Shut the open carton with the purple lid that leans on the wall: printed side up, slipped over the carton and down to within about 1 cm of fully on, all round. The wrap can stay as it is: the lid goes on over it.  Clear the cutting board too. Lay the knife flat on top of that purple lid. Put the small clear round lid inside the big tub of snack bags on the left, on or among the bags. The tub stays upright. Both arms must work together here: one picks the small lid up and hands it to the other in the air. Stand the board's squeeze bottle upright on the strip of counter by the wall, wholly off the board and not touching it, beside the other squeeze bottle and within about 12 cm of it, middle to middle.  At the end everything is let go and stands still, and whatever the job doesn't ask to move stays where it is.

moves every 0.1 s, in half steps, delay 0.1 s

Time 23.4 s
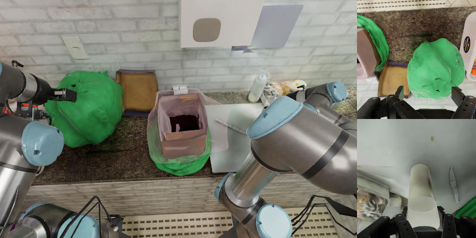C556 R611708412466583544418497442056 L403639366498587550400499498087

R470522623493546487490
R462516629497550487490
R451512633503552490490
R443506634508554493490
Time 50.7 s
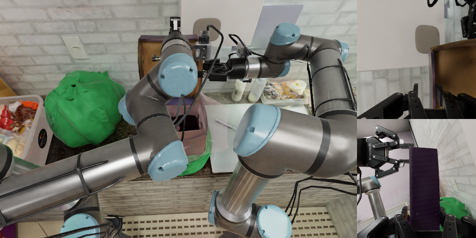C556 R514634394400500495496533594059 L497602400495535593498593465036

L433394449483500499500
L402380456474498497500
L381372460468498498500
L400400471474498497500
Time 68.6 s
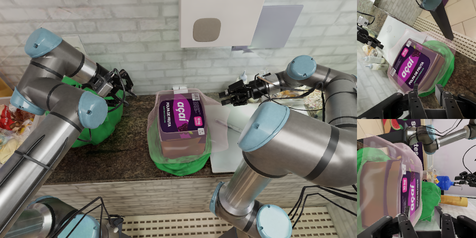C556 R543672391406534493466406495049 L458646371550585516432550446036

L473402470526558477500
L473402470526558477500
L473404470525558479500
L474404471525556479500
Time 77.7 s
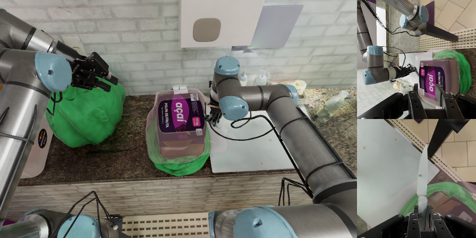C556 R538691375500600499429500430018 L451621364571571503429571497036

R445418438502514501490
R461440453500510500490
R474464471
R487482484
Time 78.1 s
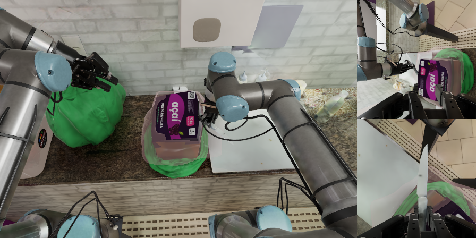C556 R532681368500600500425500434018 L451621364571571503429571497036

R492492491
R494496495
R497498497
hold
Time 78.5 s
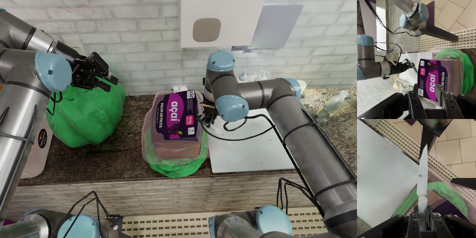C556 R531680367500600500424500435018 L451621364571571503429571497036

R487500513500502500490
R459502547500510500490
R417512593500520500490
R369526636502530501490
R329544660502538501490
R315560656500538503490
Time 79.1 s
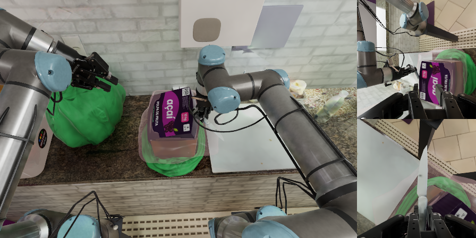C556 R523681376501600500419500441018 L451621364571571503429571497036

R336560627500532503490
R380548585499522502490
R424532549500514500490
R457520524500508500490
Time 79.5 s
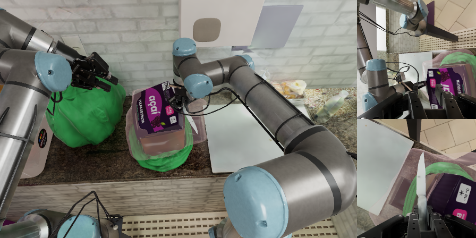C556 R505687392500600500412500452018 L451621364571571503429571497036

R476510511
R486506504
R490504502
R493504499
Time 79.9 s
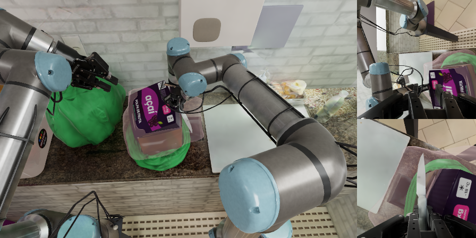C556 R502688394501600500411500455018 L451621364571571503429571497036

R493504499
R493504499
R493504499
R494502498 L500502500497500500500
R494502498 L500508503496496502500
R494502498 L498518506491492505500
R494502498 L496528512485486509500
R494502498 L495542516478480511500
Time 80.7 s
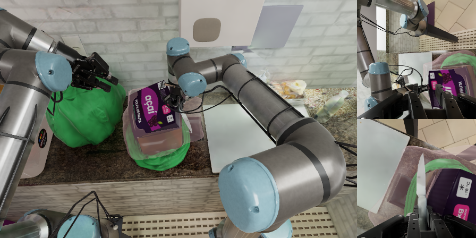C556 R501688394500600500411500455018 L451621364570571503429570495036

R494502498 L492556519472474516500
R494502498 L491566524468466518500
R494502498 L489578527462460521500
R494502498 L486586530460454524500
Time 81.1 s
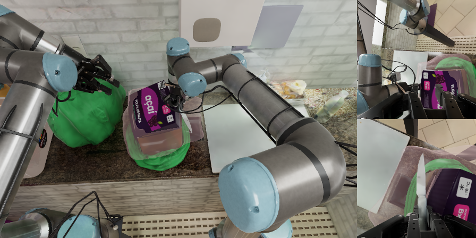C556 R501688394500600500411500455018 L450627366566575502426565480036

R494502498 L484594533457450527500
R494502498 L482600535455444530500
R494502498 L480604535455440533500
R494502498 L478608536457434534500
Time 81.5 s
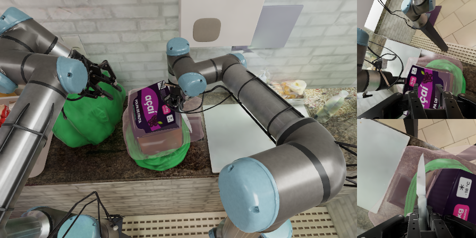C556 R501688394500600500411500455018 L448638370557582500427551455036

R494502498 L475610537458432536500
R494502498 L473610537460428537500
R494502498 L471610536463426537500
R494502498 L471608536466424539500
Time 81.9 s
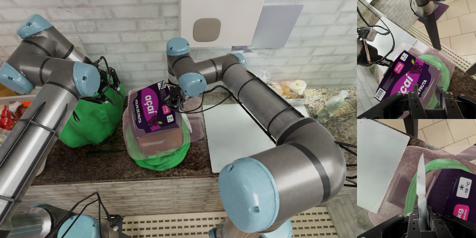C556 R501688394500600500411500455018 L445651374544590499437530428036

R494502498 L470606535470422537500
R494502498 L470602535474422538500
R494502498 L469596532478424536500
R494502498 L470590530481426536500
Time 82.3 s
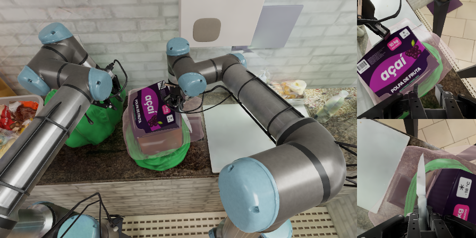C556 R501688394500600500411500455018 L441664378530595498461510409036

R494502498 L472584529485428534500
R494502498 L472578529489432532500
R494502498 L473572527493436531500
R494502498 L476564524496440527500
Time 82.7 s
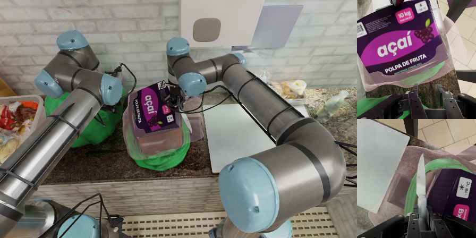C556 R501688394500600500411500455018 L438674382516599498489500401036

R494502498 L478556521497446526500
R494502498 L481548518500454523500
R494502498 L485540516501460518500
R494502498 L487532513501470514500
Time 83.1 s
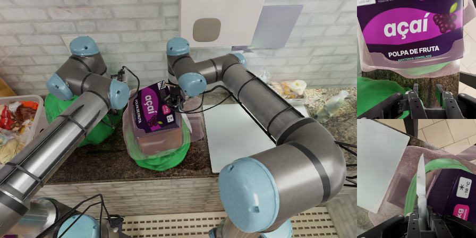C556 R501688394500600500411500455018 L435681384506600499512498401036

R494502498 L492522509501478511500
R494502498 L495514506502486507500
R494502498 L497508503502492504500
R494502498 L499504502
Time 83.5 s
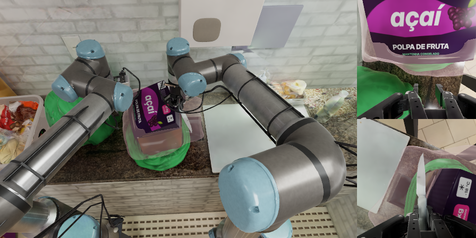C556 R501688394500600500411500455018 L434684386501600500523499403036

R494502498
R494502498
R494502498
R494502498
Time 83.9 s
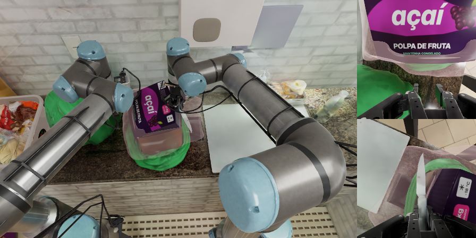C556 R501688394500600500411500455018 L434685386500600500524500403036

R494502498
R494502498
R494502498 L503510500
R494502498 L507522498500498500500
R494502498 L511534496
R494502498 L511532496
R494502498 L511536499
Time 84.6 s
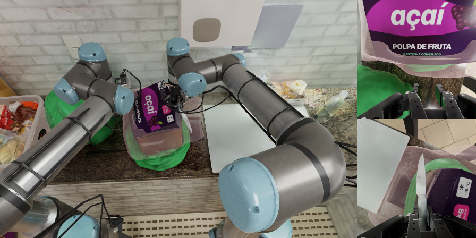C556 R501688394500600500411500455018 L434687386500600500525500403036

R494502498 L514540501
R494502498 L516544503
R494502498 L517546504
R494502498 L517548504
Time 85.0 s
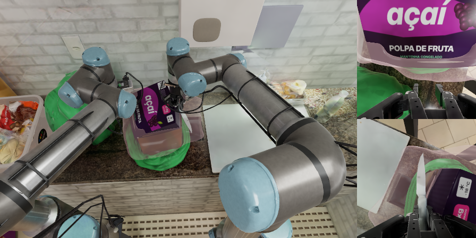C556 R501688394500600500411500455018 L436691386500600501525500403036

R494502498 L517548504
R494502498 L517548504
R494502498 L517548504
R494502498 L513540503
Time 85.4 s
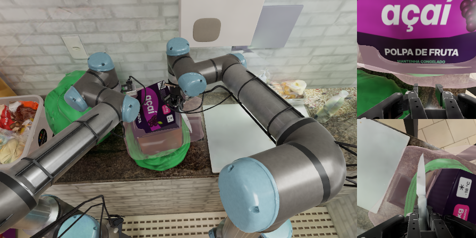C556 R501688394500600500411500455018 L438696386500600501525500403036

R494502498 L513540503
R494502498 L513540503
R494502498 L515544504
R494502498 L515546504
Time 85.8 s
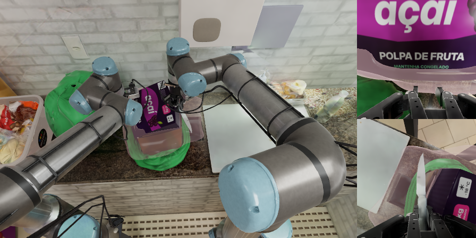C556 R501688394500600500411500455018 L440701386500600501525500403036

R500502500 L512538504
R504502501 L510528503
R510500503 L507518503
R517498504 L509510502
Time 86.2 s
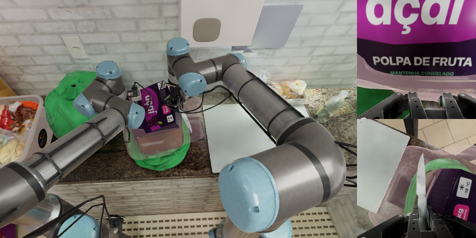C556 R501688394500600500411500455018 L441705387500600501525500403036

R526492506 L506506502
R532486508 L504504501
R538476507 L509494502
R542466508 L512482504
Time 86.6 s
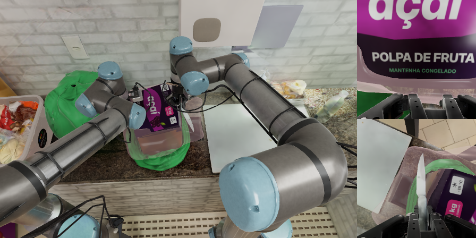C556 R504688395500600500411500455018 L442706387500600500525500403036

R536462509 L515478504
R531460507 L515478504
R523464506 L515480504
R517468504 L515482504
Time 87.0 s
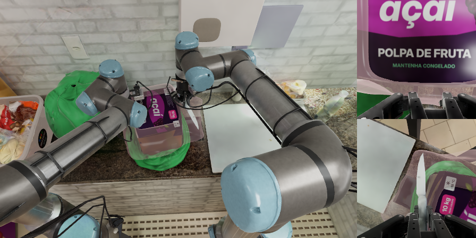C556 R509684396500600500411500455018 L444704387500600500525500403036

R515472504 L512484504
R513474503 L510486503
R510478503 L509488505
R509478502 L507490503
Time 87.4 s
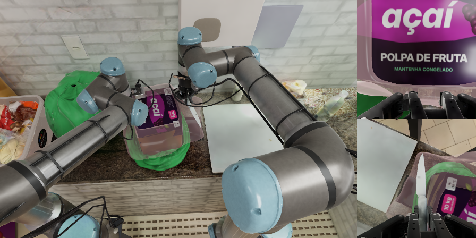C556 R510680397500600500411500455018 L445702388500600500525500403036

R507480501 L507492503
R506482499 L507492503
R504484501 L506494502
R504484501 L506494502
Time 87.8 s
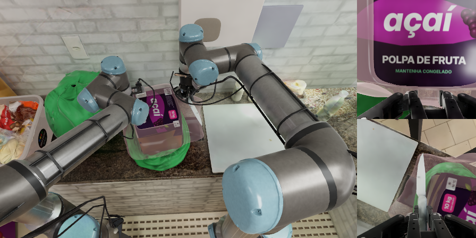C556 R511678397500600500411500455018 L446701388500600500525500403036

R504486501 L506494502
R503486500 L506496502
R503488500 L506496502
R503488500 L504496501
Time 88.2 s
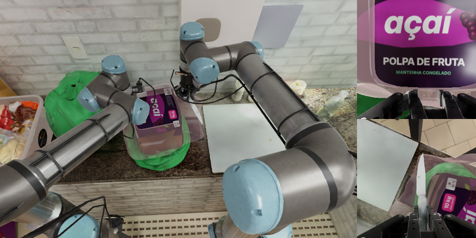C556 R512677397500600500411500455018 L447700388500600500525500403036

R503490500 L504496501
R502490501 L504498501
R502490501 L503498503
R502490501 L503498503
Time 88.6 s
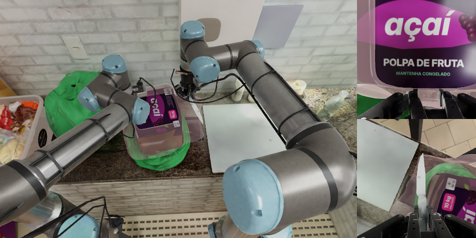C556 R512676397500600500411500455018 L447700388500600500525500403036

R503490500 L503496503
R503490500 L504498501
R503490500 L504498501
R503490500 L504498501
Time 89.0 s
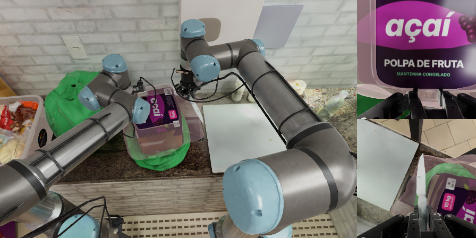C556 R512675397500600500411500455018 L447700389500600500525500403036

R502492501 L504498501
R500494500 L504498501
R500496500
hold
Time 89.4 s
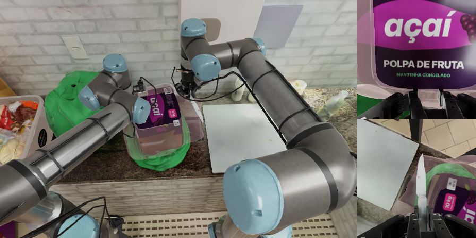C556 R513674397500600500411500455018 L448699389500600500525500403036

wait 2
R511498496 L493500502500500500510
R523498493 L486500501498500499510
R535500492 L477500502500500500510
R535502492 L476500501498500499510
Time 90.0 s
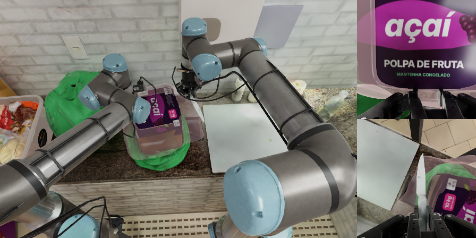C556 R514673397500600500411500455018 L447699389500600500525500403039

R538502492 L480502509498502506527
R540502491 L482502516497504513524
R543502491 L486502524496506517524
R538502492 L491502524496506517524
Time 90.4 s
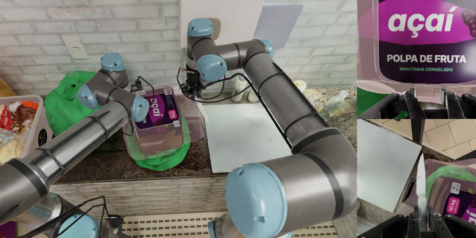C556 R518673396500600500411500455018 L445699390498600499525500403051

R540502491 L491502527496506520513
R542502490 L493502528495508522500
R544502490 L493502531494508523500
R538502492 L494502526495508522500
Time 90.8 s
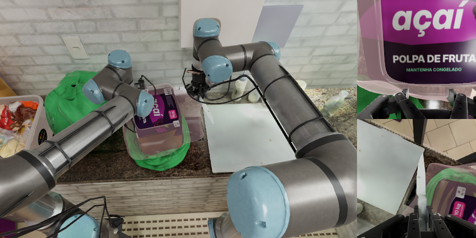C556 R523673395500600500411500455018 L444699393490599498522500402070

R540502491 L493502528495508522500
R540502491 L493502528495508522500
R543502491 L492502529494508523500
R538502492 L494502526496508520500
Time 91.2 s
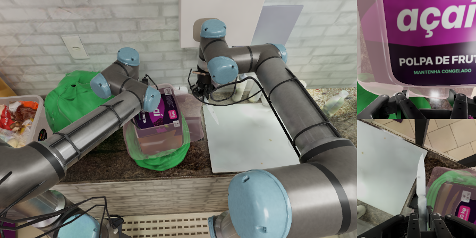C556 R528673394500600500411500455018 L443699396480598496519500402070

R540504491 L501502521496506515500
R540504491 L509502515498504509500
R543504491 L515502510
R538502492 L516502505
